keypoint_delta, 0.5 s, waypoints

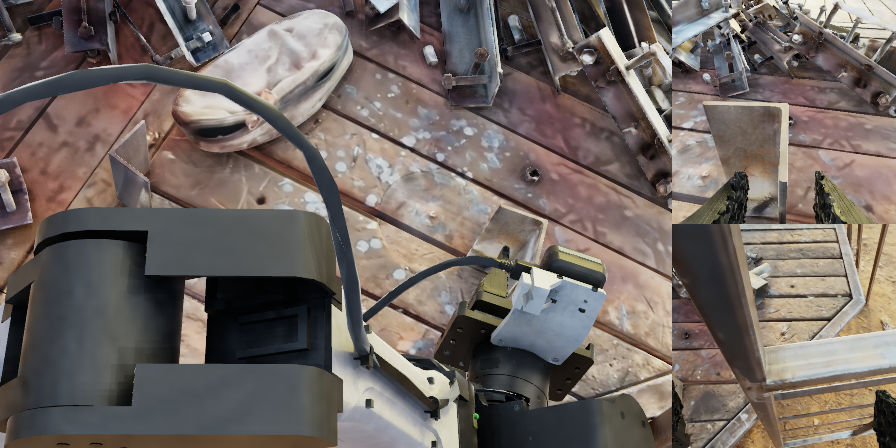R 370 403 116, 39 57 73, 88 0 -47, 94. L 233 628 272, 28 25 93, 96 1 -29, 35. Camera 713, 12 90 43, 99 -13 0

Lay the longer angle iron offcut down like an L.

L498504499500505497510505497
